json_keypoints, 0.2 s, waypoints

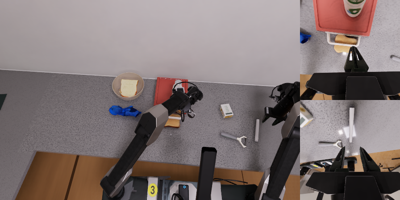R 353 -420 131, -14 3 -99, -26 -97 0, 42. L 390 42 132, 40 1 -92, 9 -100 2, 3. Camera -102 147 1002, 53 5 -85, 8 -100 -1
{"right": {"points": [370.0, -423.7, 249.6, 361.4, -389.7, 130.7, 345.5, -449.6, 130.9]}, "left": {"points": [342.2, 40.2, 242.1, 390.8, 30.3, 132.3, 388.8, 53.6, 131.8]}}

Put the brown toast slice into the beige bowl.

{"right": {"points": [370.1, -423.7, 249.6, 361.5, -389.7, 130.7, 345.7, -449.6, 130.8]}, "left": {"points": [306.4, 6.9, 203.7, 354.3, 0.9, 93.4, 352.9, 20.8, 93.6]}}
